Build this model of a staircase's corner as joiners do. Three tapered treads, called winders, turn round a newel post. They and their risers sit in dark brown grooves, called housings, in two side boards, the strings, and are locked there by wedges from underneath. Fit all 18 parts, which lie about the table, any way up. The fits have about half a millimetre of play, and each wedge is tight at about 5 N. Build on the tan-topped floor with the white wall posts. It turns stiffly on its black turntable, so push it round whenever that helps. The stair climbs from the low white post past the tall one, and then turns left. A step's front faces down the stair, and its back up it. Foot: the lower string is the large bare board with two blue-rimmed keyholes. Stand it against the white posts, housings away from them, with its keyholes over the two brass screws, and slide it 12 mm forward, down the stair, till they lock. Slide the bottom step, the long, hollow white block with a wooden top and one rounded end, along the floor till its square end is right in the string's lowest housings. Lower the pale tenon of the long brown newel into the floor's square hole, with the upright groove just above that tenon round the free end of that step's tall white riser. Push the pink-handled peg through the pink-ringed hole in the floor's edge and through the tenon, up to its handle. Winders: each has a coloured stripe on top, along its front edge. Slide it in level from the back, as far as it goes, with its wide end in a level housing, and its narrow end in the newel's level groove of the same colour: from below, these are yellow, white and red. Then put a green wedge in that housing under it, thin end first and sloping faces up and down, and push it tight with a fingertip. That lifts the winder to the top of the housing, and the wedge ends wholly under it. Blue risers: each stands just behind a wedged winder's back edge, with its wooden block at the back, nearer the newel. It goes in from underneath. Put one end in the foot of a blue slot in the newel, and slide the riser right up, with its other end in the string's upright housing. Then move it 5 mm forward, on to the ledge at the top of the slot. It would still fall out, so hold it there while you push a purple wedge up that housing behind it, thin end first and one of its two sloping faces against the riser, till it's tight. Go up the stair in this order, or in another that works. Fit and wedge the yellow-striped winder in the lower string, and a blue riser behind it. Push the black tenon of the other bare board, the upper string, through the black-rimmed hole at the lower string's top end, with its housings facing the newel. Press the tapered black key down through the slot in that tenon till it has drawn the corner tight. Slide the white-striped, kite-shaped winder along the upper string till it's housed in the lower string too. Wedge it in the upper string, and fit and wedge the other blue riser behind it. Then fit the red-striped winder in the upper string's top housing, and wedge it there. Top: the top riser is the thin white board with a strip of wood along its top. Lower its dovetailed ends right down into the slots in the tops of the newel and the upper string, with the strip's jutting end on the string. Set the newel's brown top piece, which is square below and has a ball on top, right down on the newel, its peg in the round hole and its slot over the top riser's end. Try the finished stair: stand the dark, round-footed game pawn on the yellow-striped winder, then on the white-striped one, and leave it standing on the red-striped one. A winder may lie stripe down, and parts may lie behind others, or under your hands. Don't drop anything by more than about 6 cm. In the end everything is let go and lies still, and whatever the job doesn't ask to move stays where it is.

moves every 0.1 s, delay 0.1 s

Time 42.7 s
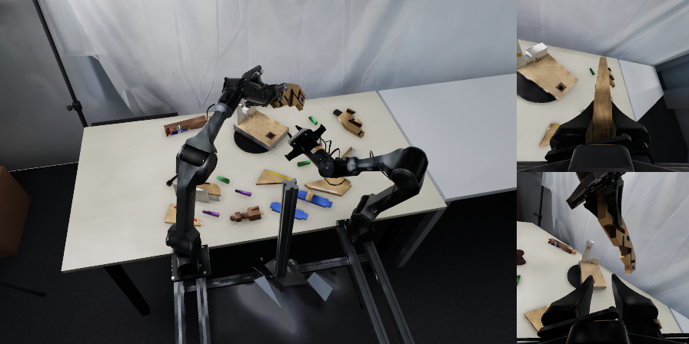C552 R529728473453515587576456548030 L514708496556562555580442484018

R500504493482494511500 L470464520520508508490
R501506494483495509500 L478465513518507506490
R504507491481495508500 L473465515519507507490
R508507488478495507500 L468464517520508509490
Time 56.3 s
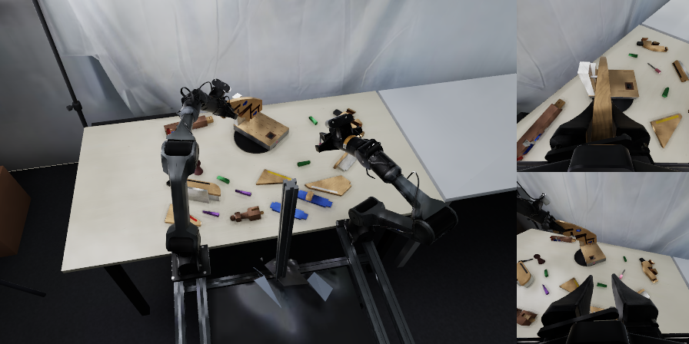C552 R556719461463545581588490546030 L472739513545570556578501437018

R505517497491505502500 L498495502
R505517498491505502500 L498495502
R506517498491505502500 L498495502
R506518498491504501500 L499495502
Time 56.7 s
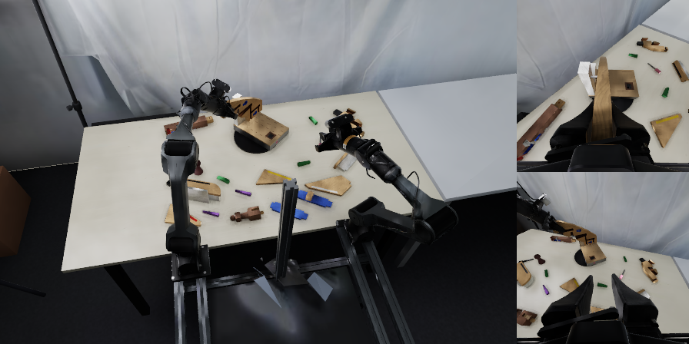C552 R556719461463545581589491545030 L472739513545570556578501437018

R505518498491504501500 L498495502
R505518498491504502500 L501500502499500500490
R505518497490505502500 L503505502497500501490
R505517498491504502500 L503509501497500501490
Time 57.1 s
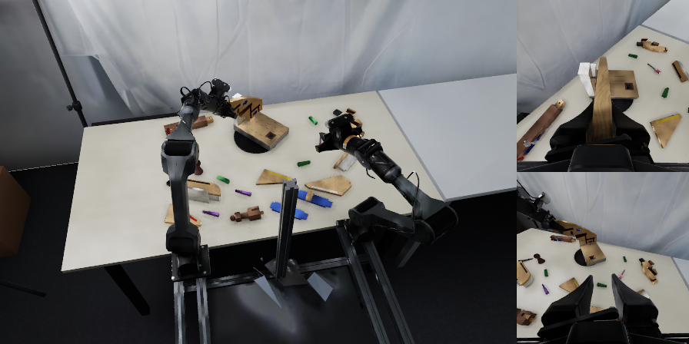C552 R556719461463545581588490546030 L472738513545569556577501437018

R505517498491504502500 L503515500497500501490
R505517497491504502500 L503518500497501501490
R505517497491505502500 L502520499497501501490
R505517498491505502500 L502521499497501501490
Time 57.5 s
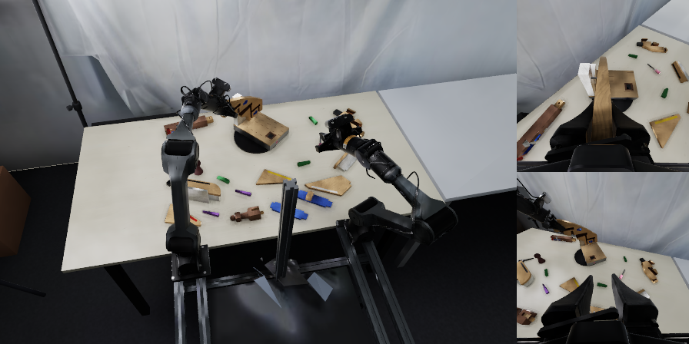C552 R556719461463545581588490546030 L472739513545570555578500437018

R505517498491505502500 L501520500497501501490
R506518498491504502500 L502518500497501501490
R506517498491504502500 L502515500
R505517497491504502500 L502512500
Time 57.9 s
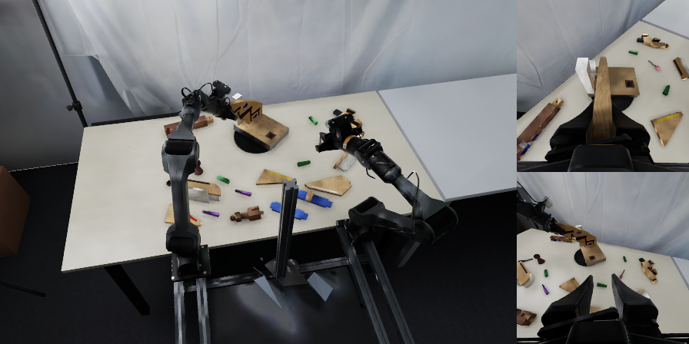C552 R556719461463545581589490545030 L472742513545571554577500436018

R504517497491504502500 L502510499
R504517498491504502500 L502510499
R505517498491505502500 L502510499
R505517498491505502500 L502510499
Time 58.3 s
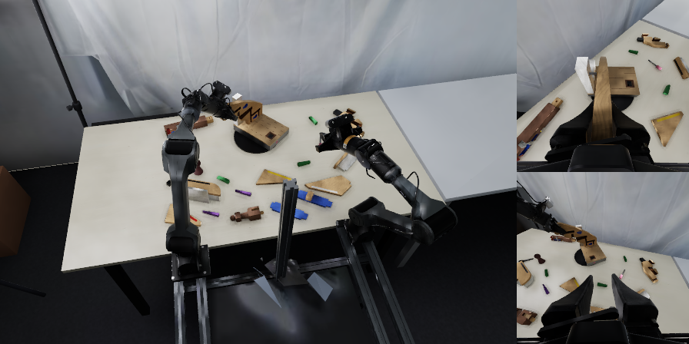C552 R556719461463545581589491546030 L472743513545572554577500436018

R505517498491505502500 L502510500
R506517498491504501500 L502510500
R505517498491504501500 L502509499
R504517497491504501500 L502507499
